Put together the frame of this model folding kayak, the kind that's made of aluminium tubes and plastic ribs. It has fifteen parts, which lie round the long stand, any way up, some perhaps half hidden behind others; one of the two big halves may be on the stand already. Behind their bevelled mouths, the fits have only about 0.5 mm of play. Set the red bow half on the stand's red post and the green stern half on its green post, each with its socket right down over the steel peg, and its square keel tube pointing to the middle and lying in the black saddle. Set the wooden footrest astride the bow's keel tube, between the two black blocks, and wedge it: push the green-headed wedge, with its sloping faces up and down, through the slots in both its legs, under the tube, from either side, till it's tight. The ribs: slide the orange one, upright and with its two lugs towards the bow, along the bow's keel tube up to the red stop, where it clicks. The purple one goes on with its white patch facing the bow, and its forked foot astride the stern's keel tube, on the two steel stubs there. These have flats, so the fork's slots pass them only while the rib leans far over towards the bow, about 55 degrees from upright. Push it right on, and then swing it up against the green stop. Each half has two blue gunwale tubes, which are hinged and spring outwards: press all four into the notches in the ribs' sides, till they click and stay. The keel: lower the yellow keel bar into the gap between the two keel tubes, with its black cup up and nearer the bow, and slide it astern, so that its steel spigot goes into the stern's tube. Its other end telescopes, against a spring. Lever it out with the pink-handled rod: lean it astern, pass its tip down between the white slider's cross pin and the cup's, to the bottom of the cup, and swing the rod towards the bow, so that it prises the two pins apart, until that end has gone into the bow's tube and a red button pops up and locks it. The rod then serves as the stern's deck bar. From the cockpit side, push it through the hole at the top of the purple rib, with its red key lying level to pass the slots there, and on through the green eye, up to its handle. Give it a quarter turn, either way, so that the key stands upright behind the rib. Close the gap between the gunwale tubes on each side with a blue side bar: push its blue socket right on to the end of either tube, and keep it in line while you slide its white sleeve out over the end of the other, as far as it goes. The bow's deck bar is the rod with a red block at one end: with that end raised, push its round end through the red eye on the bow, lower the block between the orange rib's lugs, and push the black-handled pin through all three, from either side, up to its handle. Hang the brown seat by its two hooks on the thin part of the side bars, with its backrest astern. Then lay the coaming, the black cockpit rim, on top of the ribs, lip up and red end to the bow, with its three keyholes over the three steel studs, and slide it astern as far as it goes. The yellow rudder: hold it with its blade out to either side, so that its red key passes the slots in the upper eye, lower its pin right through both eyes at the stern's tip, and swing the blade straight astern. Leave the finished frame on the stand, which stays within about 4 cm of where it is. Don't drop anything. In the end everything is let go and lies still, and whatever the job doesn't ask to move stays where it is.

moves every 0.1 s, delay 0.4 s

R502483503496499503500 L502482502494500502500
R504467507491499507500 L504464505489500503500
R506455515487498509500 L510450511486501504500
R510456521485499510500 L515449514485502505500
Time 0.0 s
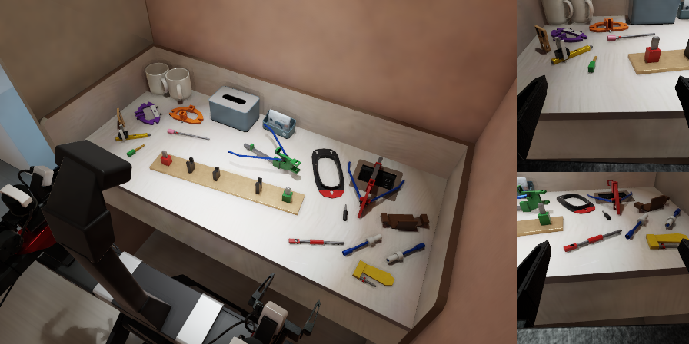C549 R520683331550497586586501450101 L378686416546500589589503454101

R514458529485499510500 L519451522485501506500
R516460535485499510500 L521453529486499506500
R516473537486499508500 L526466527488502506500
R516484536488500507500 L525477526489502505500
R513490535488500507500 L522484525489500505500
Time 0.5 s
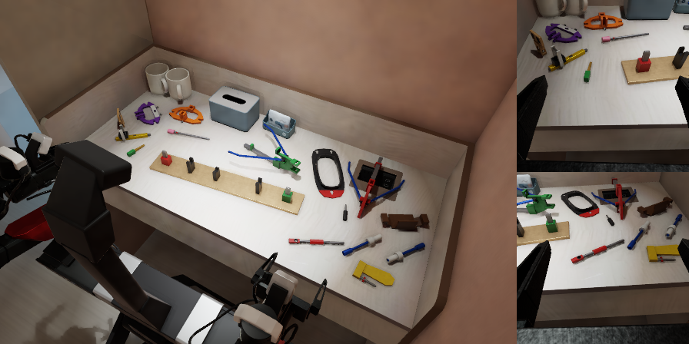C549 R522662337547515587588503452101 L383665422544523587589499454101

R509496522491500505500 L513490516494500503500
R508496524493499504500 L515492516495500503500
R510497528492500504500 L518492520494500504500
R513494535491500504500 L525491527492500504500
R509500524493500504500 L516496517494500503500
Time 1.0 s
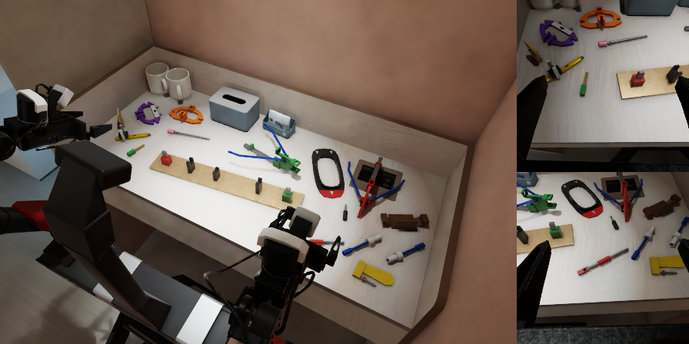C549 R528650352544533584588503453101 L394653435543541580588499453101

R509503526493500504500 L515497516495500503500
R510503531492500504500 L517498518495500503500
R511502536491500504500 L521498522495500503500
R508506524493501503500 L513501513496500502500
R506507521494501503500 L507500507497500501500
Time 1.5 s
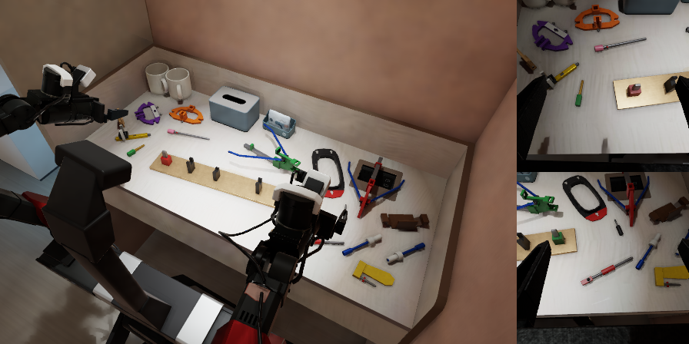C549 R531648363541543580588502453101 L401651443540551576588500453101

R505506519495500502500 L505499504
R506505520495500502500 L505499505499499501500
R505507516495500502500 L504501504
R504506514496500502500 L504501502498500500500
R503505510497501502500 L502500501
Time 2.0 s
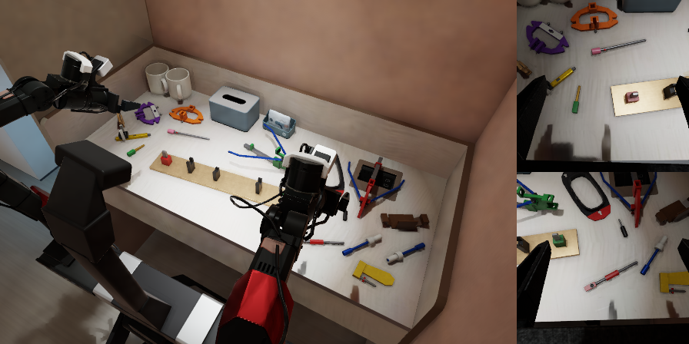C549 R534648374539551576589501454101 L407650450539557573588500453101

R503505508497501501500
R503505507
R502505508497500501500
R502505508497500501500
R502505507
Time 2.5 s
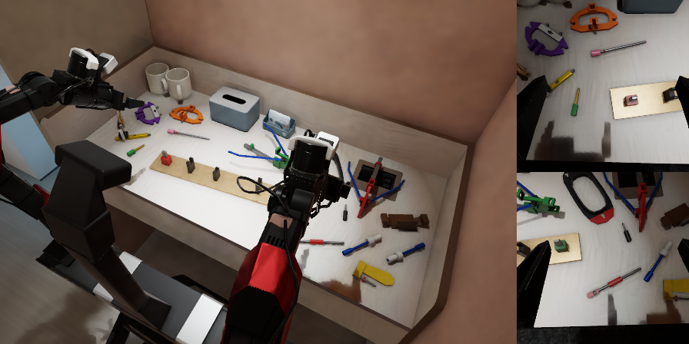C549 R536648381538555574589500454101 L409650452537558572588501453101

R502505503
R501504501
R501503500
R501503500
R501503500
